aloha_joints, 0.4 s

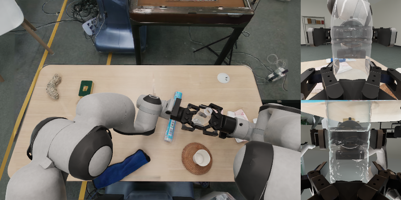R joints 8 30 -37 -134 88 71 -25, 476 -219 189, 29 96 0, -96 29 0, 85. L joints -6 51 -25 -101 -84 109 105, 464 -256 132, -30 -95 0, -95 30 0, 54. Camera 236 -10 891, 40 1 -91, 4 -100 0
[-0.103, 0.890, -0.431, -1.770, -1.471, 1.896, 1.828, 0.63, 0.131, 0.517, -0.648, -2.340, 1.540, 1.238, -0.441, 1.00]

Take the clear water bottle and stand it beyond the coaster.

[-0.103, 0.890, -0.431, -1.770, -1.471, 1.896, 1.828, 0.63, 0.131, 0.517, -0.648, -2.340, 1.541, 1.238, -0.441, 0.63]
